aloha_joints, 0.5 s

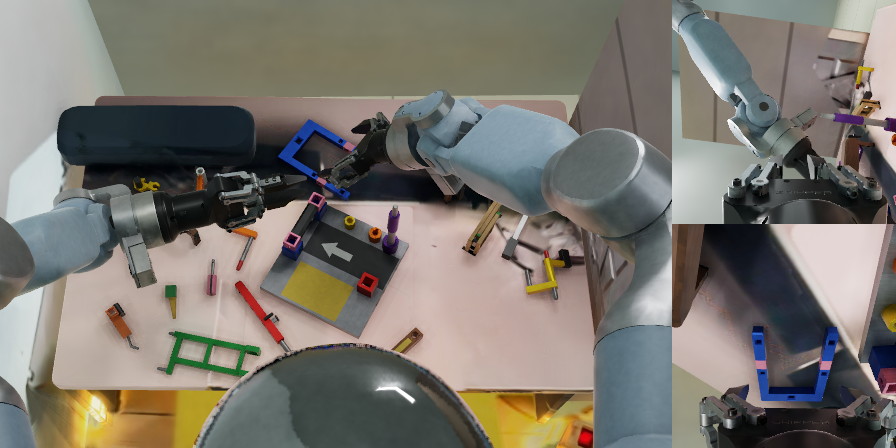R joints 18 73 -104 45 -82 3 20, 690 -70 41, 42 49 -76, -75 66 0, 96. L joints -19 -71 124 -50 15 -38 -76, 551 -5 202, 15 -99 -2, -13 0 -99, 28. Camera 5 8 1215, 43 -5 -90, -11 -99 0
[-0.328, -1.239, 2.164, -0.866, 0.269, -0.660, -1.322, 0.27, 0.317, 1.275, -1.818, 0.793, -1.430, 0.049, 0.345, 0.93]

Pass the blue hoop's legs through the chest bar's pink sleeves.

[-0.328, -1.240, 2.159, -0.858, 0.276, -0.662, -1.323, 0.28, 0.273, 1.321, -1.811, 0.701, -1.427, 0.050, 0.374, 0.93]
